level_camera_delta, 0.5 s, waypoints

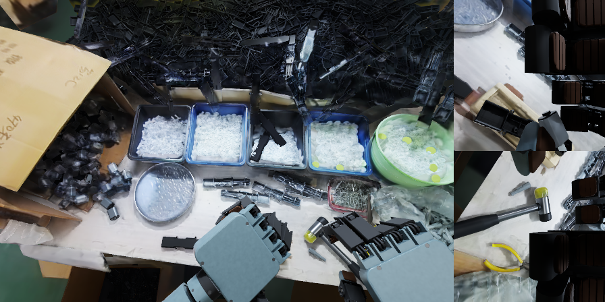R 194 427 4, 0 100 8, -1 8 -100, 47, tips -74 -71 110, -81 -126 117, -60 -143 115, -14 -82 61, 5 -92 53. L 47 466 35, -14 95 27, 52 -16 84, 14, tips -69 83 98, -71 113 107, -44 109 99, -12 83 61, 8 92 53. Camera 534, -2 90 44, 100 2 0

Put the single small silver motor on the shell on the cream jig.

R511499496500500500504t500499499i500500500m500500500r500500500l500500500 L511500502499503499498t499500501i500500500m500500500r500500500l500500500
